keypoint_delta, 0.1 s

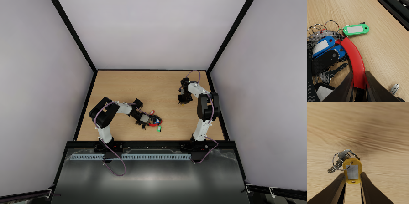R 249 903 510, 0 100 0, 99 0 13, 21. L -34 936 340, 70 64 -32, -42 0 -91, 17. Camera 950, 0 87 50, 100 0 0

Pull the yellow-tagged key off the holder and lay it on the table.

R500520508521499501480499496 L500500500507500515493500485
